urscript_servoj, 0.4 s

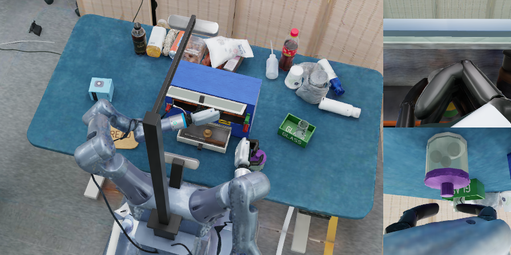R joints -49 -127 40 -103 11 -18 -264, 323 -243 97, 51 -64 -58, 78 63 0, 25, tips -2 95 116, -15 118 145, -20 78 90, -37 80 83, -54 81 72. L joints -56 -106 -11 -64 102 61 105, 466 -23 183, 99 -2 -15, -2 -100 0, 54, tips 2 88 132, 19 132 152, 19 79 82, 36 83 73, 54 83 67. Camera -562 -215 1787, 47 13 -87, 26 -96 0
servoj([-0.8482, -2.2250, 0.7023, -1.8002, 0.1844, -0.3172, -4.6086]) # right
rq_move(193) # right
set_thumb([-0.002, 0.095, 0.116]) # right
set_index([-0.015, 0.118, 0.145]) # right
set_middle([-0.020, 0.078, 0.090]) # right
set_ring([-0.037, 0.080, 0.083]) # right
set_little([-0.054, 0.081, 0.072]) # right
servoj([-0.9784, -1.8529, -0.1941, -1.1160, 1.7789, 1.0687, 1.8298]) # left
rq_move(122) # left
set_thumb([0.002, 0.088, 0.132]) # left
set_index([0.019, 0.132, 0.152]) # left
set_middle([0.019, 0.079, 0.082]) # left
set_ring([0.036, 0.083, 0.073]) # left
set_little([0.054, 0.083, 0.067]) # left

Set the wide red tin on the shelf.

rq_move(176) # right
set_index([-0.015, 0.117, 0.145]) # right
servoj([-0.9794, -1.8538, -0.1968, -1.1237, 1.7762, 1.0641, 1.8409]) # left
rq_move(167) # left
